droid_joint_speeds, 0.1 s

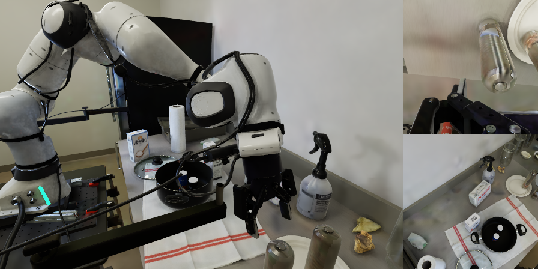R joints -17 40 -35 -89 13 139 33, 517 -565 238, 3 -33 -95, 99 10 -1, 89. Camera 258 -797 564, 38 85 -36, 91 -41 0

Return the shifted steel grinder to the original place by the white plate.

[-0.15, 0.23, 0.11, 0.14, 0.04, 0.10, -0.01, 0.00]
